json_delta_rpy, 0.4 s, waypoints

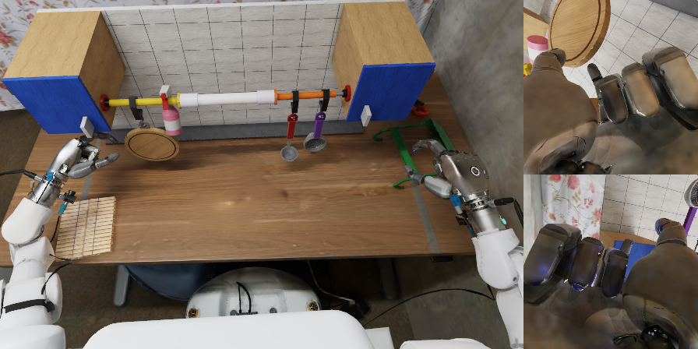R 449 -403 244, 70 40 -59, -72 35 -60, 39, tips -48 -140 241, -44 -188 241, -19 -147 138, 2 -149 134, 22 -156 126. L 552 348 190, 22 -93 -28, 97 22 4, 32, tips -73 147 226, -72 188 226, -35 155 128, -17 158 123, 1 165 116. Camera 19 -17 903, 52 -2 -85, -5 -100 0

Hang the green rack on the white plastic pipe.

{"right": {"position": {"x": 69.3, "y": -70.0, "z": -68.5}, "rotation": {"roll": -0.6, "pitch": 12.4, "yaw": -24.7}, "grip": 0.45, "thumb": {"thumb_x": 0.1, "thumb_y": -0.2, "thumb_z": 0.0}, "index": {"index_x": 0.1, "index_y": 0.3, "index_z": -0.1}, "ring": {"ring_x": -0.1, "ring_y": -0.1, "ring_z": -0.1}}, "left": {"position": {"x": -109.8, "y": 80.8, "z": -0.8}, "rotation": {"roll": 2.5, "pitch": 20.2, "yaw": -8.7}, "grip": 0.62, "thumb": {"thumb_x": -5.3, "thumb_y": -12.2, "thumb_z": 1.4}, "index": {"index_x": -6.2, "index_y": 13.6, "index_z": 1.4}, "ring": {"ring_x": 0.1, "ring_y": -0.1, "ring_z": 0.2}}}
